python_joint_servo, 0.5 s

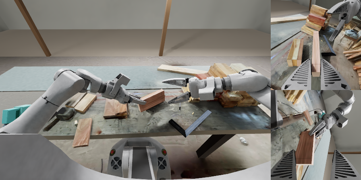R joints -80 -51 -2 -86 -7 66 57, 214 -146 260, 26 86 -43, 35 34 88, 119. L joints 73 38 18 -121 -25 61 -48, 209 -13 195, 20 -77 -60, -89 -41 23, 30. Base. Camera -224 25 668, 75 0 -67, 0 -100 0
right.servo_j([-1.392, -0.887, -0.032, -1.495, -0.118, 1.151, 0.989])
right.gripper.move(0.119)
left.servo_j([1.279, 0.671, 0.318, -2.116, -0.441, 1.062, -0.834])
left.gripper.move(0.030)
base.move(0.000, 0.000, 0.000)

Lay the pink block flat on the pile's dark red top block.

right.servo_j([-1.355, -0.901, -0.061, -1.498, -0.134, 1.168, 0.981])
left.servo_j([1.309, 0.810, 0.200, -1.892, -0.614, 0.900, -1.114])
left.gripper.move(0.000)
